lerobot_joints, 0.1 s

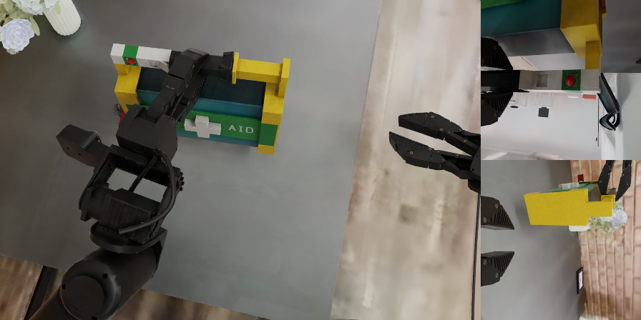R joints -46 -96 75 -125 -69 -10 14, 450 -214 182, 60 71 -37, 76 -65 1, 29. L joints 159 137 151 -135 131 -26 42, 551 101 287, 84 -49 -24, 23 -7 97, 28. Camera 197 81 901, 31 -4 -95, -12 -99 0
{"right_j1.pos": -46.2, "right_j2.pos": -96.5, "right_j3.pos": 75.3, "right_j4.pos": -125.5, "right_j5.pos": -69.2, "right_j6.pos": -9.9, "right_j7.pos": 13.9, "right_grip.pos": 27, "left_j1.pos": 158.8, "left_j2.pos": 136.6, "left_j3.pos": 151.2, "left_j4.pos": -135.2, "left_j5.pos": 131.3, "left_j6.pos": -26.3, "left_j7.pos": 42.0, "left_grip.pos": 26}

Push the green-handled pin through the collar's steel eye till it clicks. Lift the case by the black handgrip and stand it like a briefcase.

{"right_j1.pos": -46.2, "right_j2.pos": -96.5, "right_j3.pos": 75.3, "right_j4.pos": -125.5, "right_j5.pos": -69.2, "right_j6.pos": -9.9, "right_j7.pos": 13.9, "right_grip.pos": 27, "left_j1.pos": 161.1, "left_j2.pos": 135.9, "left_j3.pos": 151.1, "left_j4.pos": -134.1, "left_j5.pos": 130.9, "left_j6.pos": -24.3, "left_j7.pos": 37.4, "left_grip.pos": 13}
